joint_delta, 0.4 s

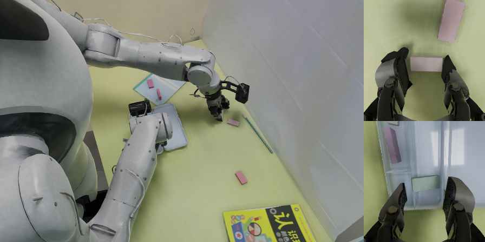R joints -78 -80 42 -103 -78 -33 76, 251 68 33, 8 42 -91, 99 -11 3, 53. L joints 44 -82 -48 -57 63 -6 -61, 530 93 12, 31 -17 -94, -57 -82 -4, 43. Camera 149 -425 859, 23 53 -82, 92 -39 0

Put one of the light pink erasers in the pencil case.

R475529520414516573540469 L502507497478497505481486
